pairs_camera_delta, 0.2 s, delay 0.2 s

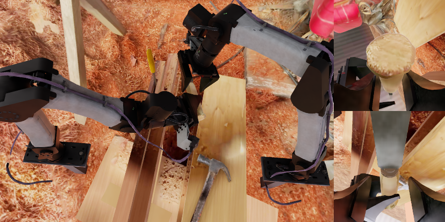R 82 -78 743, -34 49 81, 92 -1 39, 62. L 94 -28 732, 85 -10 51, -41 47 78, 30. Camera 781, 1 -44 -90

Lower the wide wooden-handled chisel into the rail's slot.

R: position x=+15 y=-10 z=-23 rotation rx=+0.0 ry=+0.1 rz=-1.3 grip=+1 | L: position x=+2 y=-6 z=-10 rotation rx=+0.1 ry=+2.8 rz=-1.7 grip=-30
